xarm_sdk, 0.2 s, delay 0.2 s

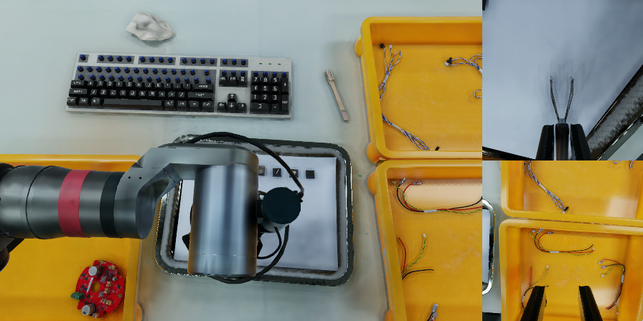R 222 -375 193, 20 2 -98, 8 -100 -1, 30. L 178 22 44, -1 0 -100, -92 -39 1, 13. Camera 139 4 604, 29 1 -96, 0 -100 -1
right.set_servo_cartesian([222.1, -375.2, 193.0, -179.6, -11.6, 4.3])
right.set_gripper_position(568)
left.set_servo_cartesian([178.3, 22.3, 43.8, 179.3, 0.4, -66.8])
left.set_gripper_position(248)

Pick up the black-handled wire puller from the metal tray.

right.set_servo_cartesian([262.0, -292.4, 195.8, -180.4, -26.1, 21.8])
left.set_servo_cartesian([200.4, 21.8, 90.5, 172.4, 0.4, -55.2])
left.set_gripper_position(0)
